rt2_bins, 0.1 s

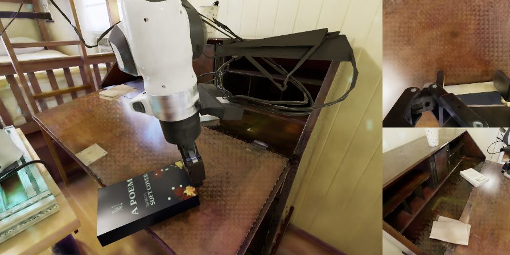R 316 -437 -5, 19 -5 -98, -50 -86 -5, 63. Camera 71 -657 292, 65 59 -48, 67 -74 -1

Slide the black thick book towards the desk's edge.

0 128 128 128 128 128 128 64
